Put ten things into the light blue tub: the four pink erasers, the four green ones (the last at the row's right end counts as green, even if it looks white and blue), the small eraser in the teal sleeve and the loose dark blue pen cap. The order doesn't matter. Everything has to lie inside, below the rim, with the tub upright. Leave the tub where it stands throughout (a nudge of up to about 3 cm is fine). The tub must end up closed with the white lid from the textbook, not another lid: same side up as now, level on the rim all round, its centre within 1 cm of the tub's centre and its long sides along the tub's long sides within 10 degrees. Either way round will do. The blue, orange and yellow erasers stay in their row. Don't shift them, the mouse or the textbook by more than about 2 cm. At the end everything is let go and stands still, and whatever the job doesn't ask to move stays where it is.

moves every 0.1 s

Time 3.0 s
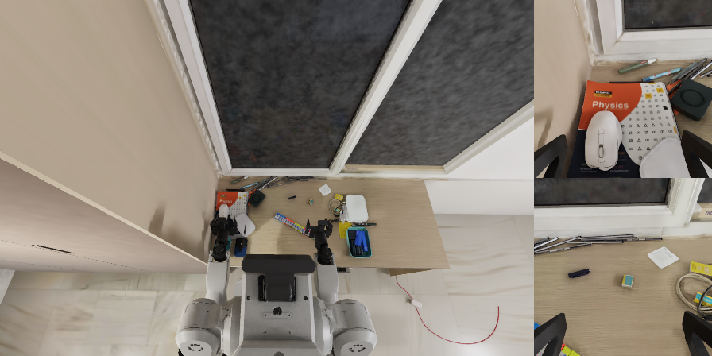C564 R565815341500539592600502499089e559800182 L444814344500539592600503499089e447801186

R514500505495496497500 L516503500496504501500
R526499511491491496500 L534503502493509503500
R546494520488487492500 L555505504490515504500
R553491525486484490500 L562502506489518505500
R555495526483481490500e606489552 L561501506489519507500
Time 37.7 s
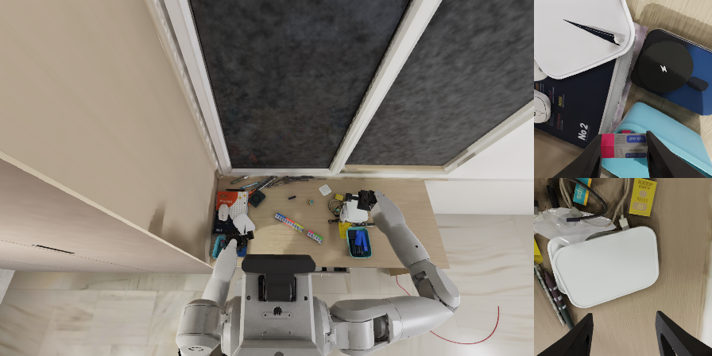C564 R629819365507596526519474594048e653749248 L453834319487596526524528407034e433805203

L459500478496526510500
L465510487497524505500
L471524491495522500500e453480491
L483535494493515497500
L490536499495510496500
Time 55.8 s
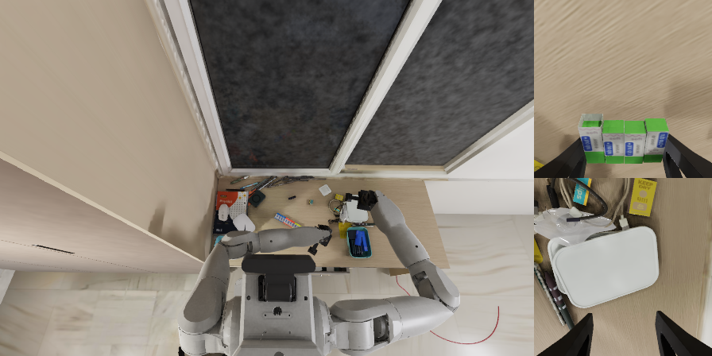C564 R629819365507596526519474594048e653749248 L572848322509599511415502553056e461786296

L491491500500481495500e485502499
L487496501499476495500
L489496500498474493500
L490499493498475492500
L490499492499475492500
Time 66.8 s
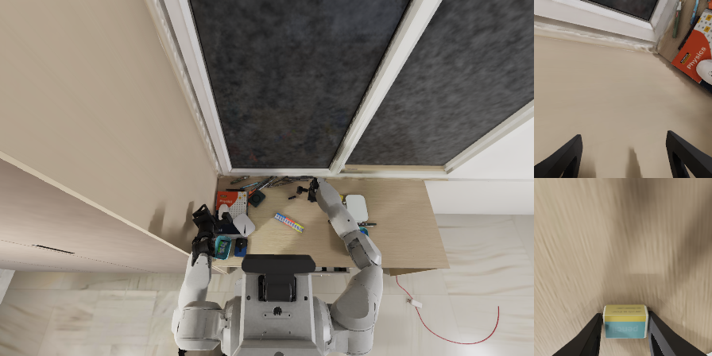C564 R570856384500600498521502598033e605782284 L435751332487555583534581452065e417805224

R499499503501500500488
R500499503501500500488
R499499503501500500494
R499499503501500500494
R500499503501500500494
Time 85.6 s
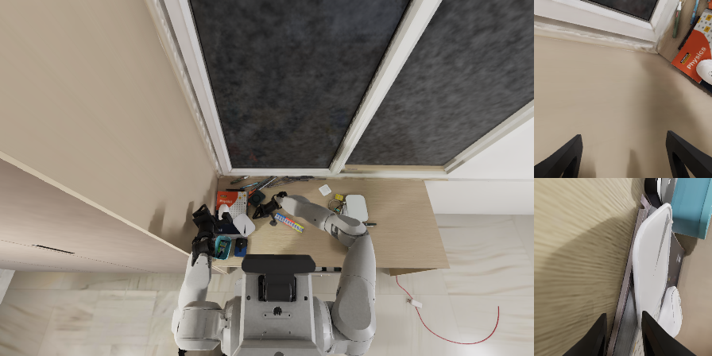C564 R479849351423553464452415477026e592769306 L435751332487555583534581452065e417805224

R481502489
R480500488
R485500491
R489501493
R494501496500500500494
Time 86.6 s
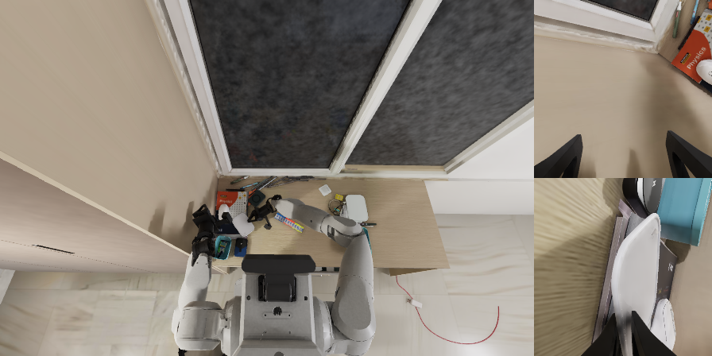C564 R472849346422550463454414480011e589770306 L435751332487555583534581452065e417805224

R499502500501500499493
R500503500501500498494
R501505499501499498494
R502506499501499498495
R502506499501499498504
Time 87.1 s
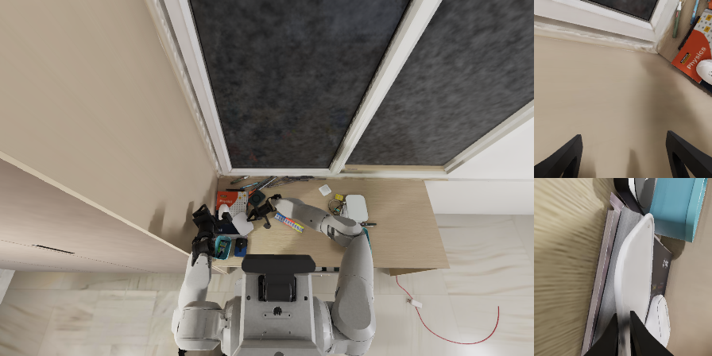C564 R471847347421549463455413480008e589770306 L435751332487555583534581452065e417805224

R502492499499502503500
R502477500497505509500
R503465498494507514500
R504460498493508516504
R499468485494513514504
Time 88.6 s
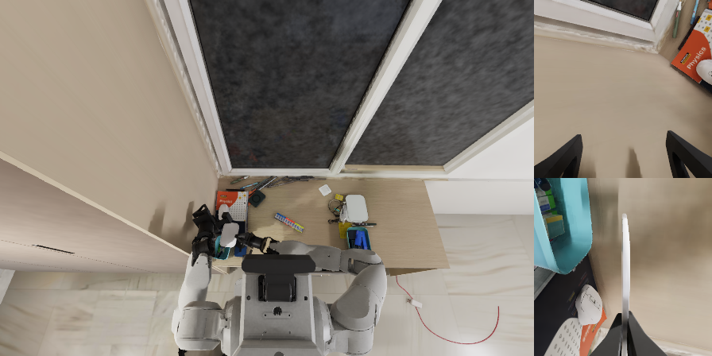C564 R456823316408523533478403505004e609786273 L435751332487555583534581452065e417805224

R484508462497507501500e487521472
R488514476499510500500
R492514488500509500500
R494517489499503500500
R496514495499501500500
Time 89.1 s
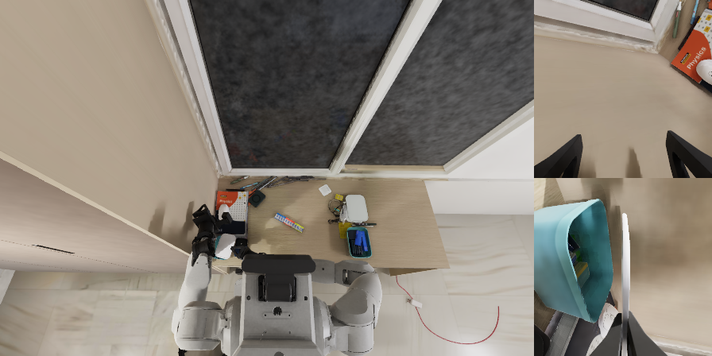C564 R452830306412524541478403510004e604794263 L435751332487555583534581452065e417805224

R498511498500502500500
R498505499
R497500498
R498499498
R498499498
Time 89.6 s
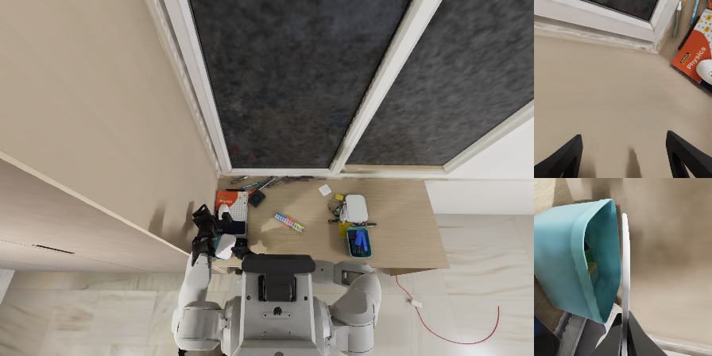C564 R451833306413524542478403510004e603794263 L435751332487555583534581452065e417805224

R498499499
R498499499
hold
hold
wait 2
R499503499500497500490
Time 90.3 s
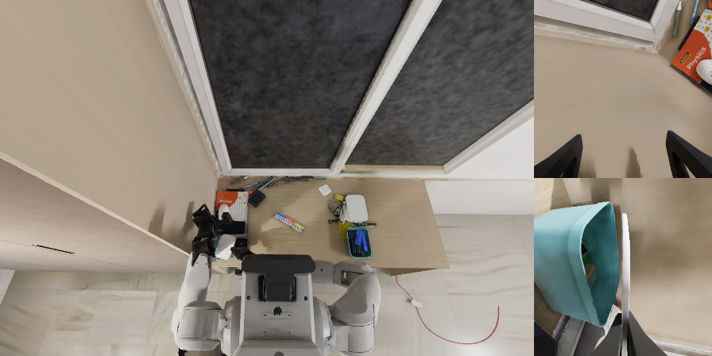C564 R451832305412524542478403510004e602795263 L435751332487555583534581452065e417805224

R498506498500495500496
R498507499500495500496
R498506499500496500496
R498505500
R498506500
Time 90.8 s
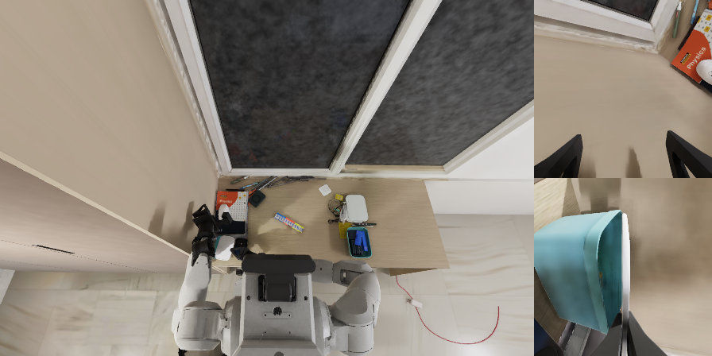C564 R450835305410523537478403509004e602794263 L435751332487555583534581452065e417805224

R499509500500499500514
R500512500499499499509
R501512500499500499519e497504493
R500509500500500499511e497504492
R504507497499500500507
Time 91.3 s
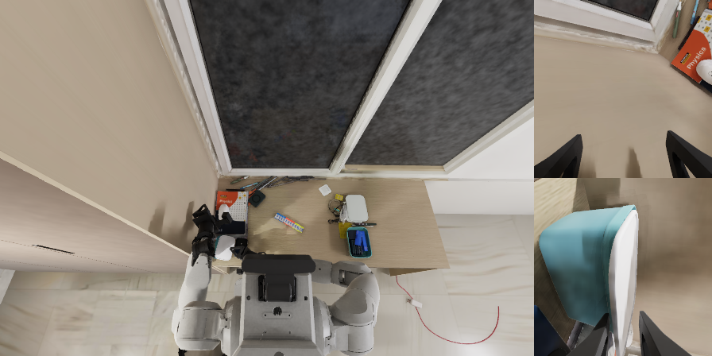C564 R450839306410523537478403508023e601795262 L435751332487555583534581452065e417805224

R508503496
R517501497497499500500
R524501498495499500500
R522501499489498503487
R516502499483496505488
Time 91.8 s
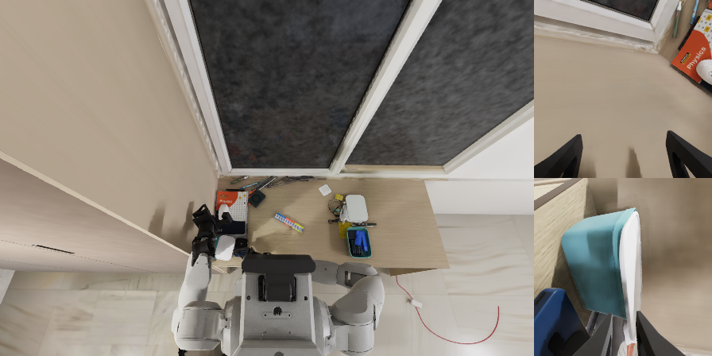C564 R456839304408524533480403515018e607793260 L435751332487555583534581452065e417805224

R505501500482496505487
R497500501484496504494
R494501500491498502500
R494501501497499500505
R496501500500500500505
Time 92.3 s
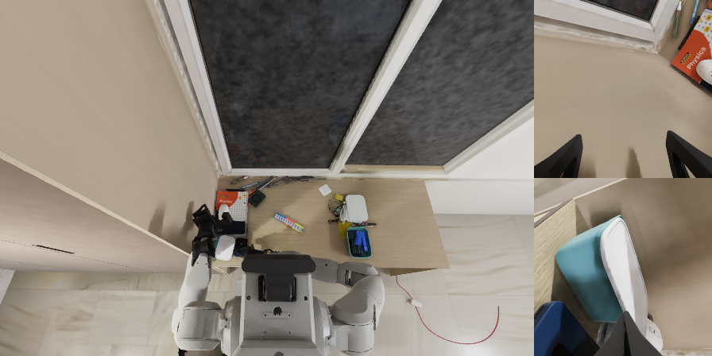C564 R456838304405522524487407535000e607793261 L435751332487555583534581452065e417805224

R499501500500500500505
R500501500500499499505
R501501501500499499505
R501501501500500500505
R497502504500500500505
R494503508499500499505
R490501506499500499505
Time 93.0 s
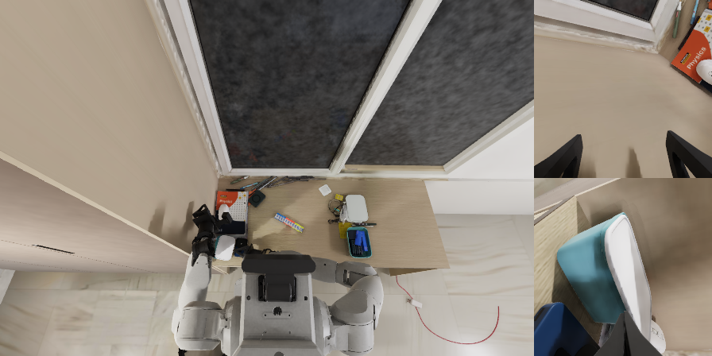C564 R454840305406523524486407535000e605794261 L435751332487555583534581452065e417805224

R487499503500499500505
R488499502500499500505
R489500502500500500505
R492500502500500499505
R494501501500500499505
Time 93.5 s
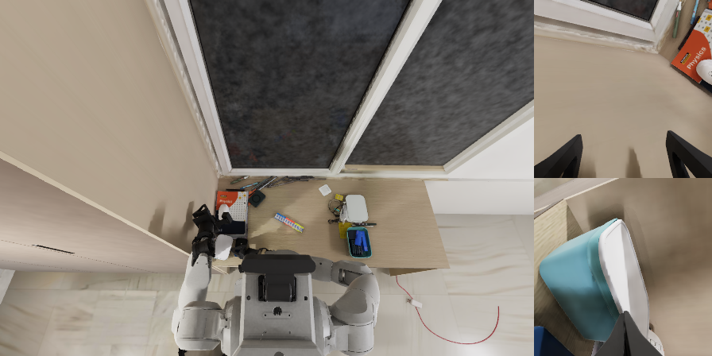C564 R449839306405522523487407535000e601795262 L435751332487555583534581452065e417805224

R497501501500500500505
R499501501499500500505
R511499497499499499507
R523495494500499499507
R530490492504499495519
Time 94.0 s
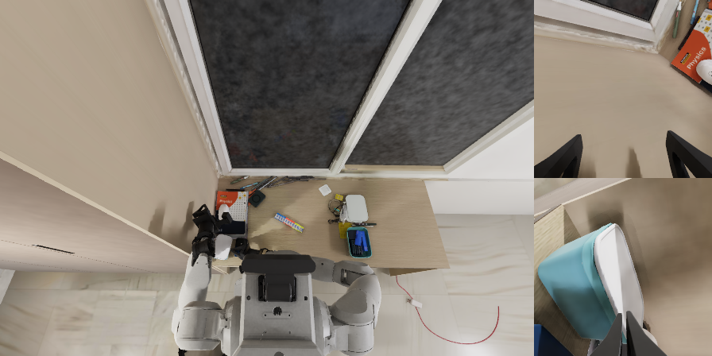C564 R452837304405523523486407534007e604794262 L435751332487555583534581452065e417805224

R533490493508500491517
R530483495511499490529
R527479493511499489521
R524480496511499490524
R521481496509499492515
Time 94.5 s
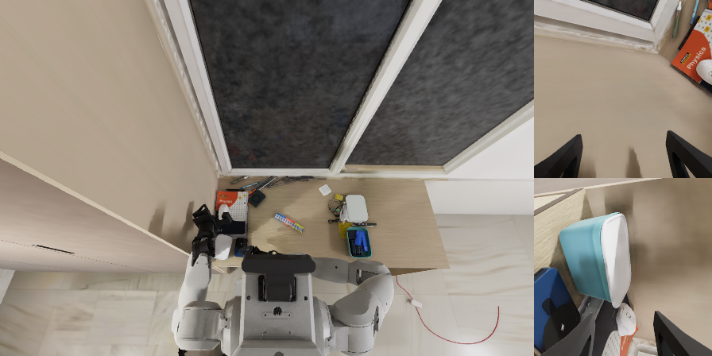C564 R465828301410534527470406517048e617786262 L435751332487555583534581452065e417805224

R516488498506499493514e515490498
R512492499505500495507e511493497
R506497498502500497500
R503499500
hold
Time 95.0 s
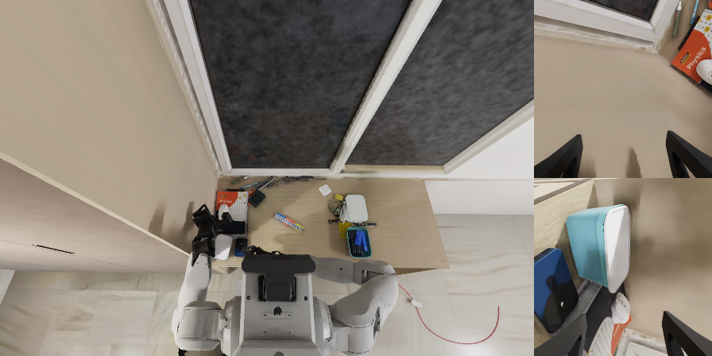C564 R469825301412537529465407511058e621783262 L435751332487555583534581452065e417805224

hold
hold
hold
hold
hold
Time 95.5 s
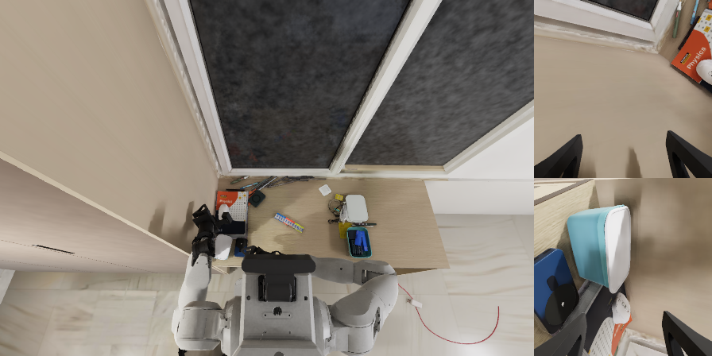C564 R469825301412538529464407511058e621783262 L435751332487555583534581452065e417805224

hold
hold
hold
hold
hold
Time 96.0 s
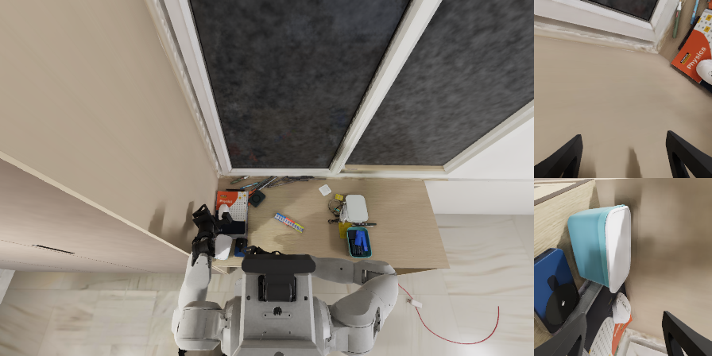C564 R469825301412538529464407511058e621783262 L435751332487555583534581452065e417805224

hold
hold
hold
hold
hold
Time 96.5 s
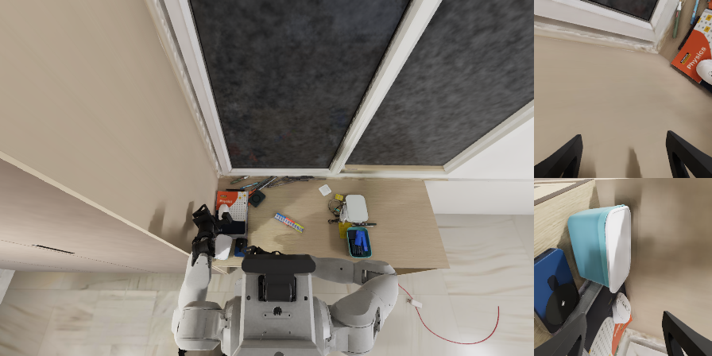C564 R469825301412538529464407511058e621783262 L435751332487555583534581452065e417805224

done
